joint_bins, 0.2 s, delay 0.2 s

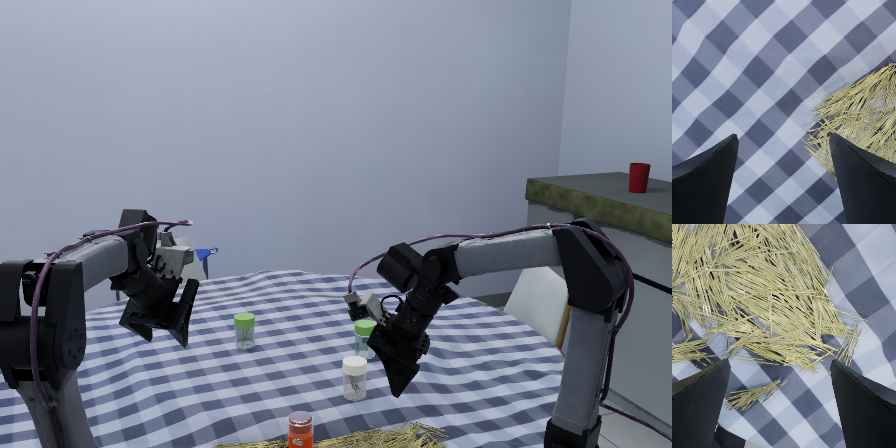R joints 41 85 68 -46 -11 -21, 237 -140 121, 21 43 -88, 90 -44 0, 75. L joints -13 73 69 -43 11 11, 317 268 203, 61 -34 -71, -49 -87 0, 70. Camera -832 165 676, 96 -17 -23, -18 -98 0

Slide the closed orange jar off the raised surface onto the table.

124 125 126 126 125 124 220 128 128 128 128 128 128 205
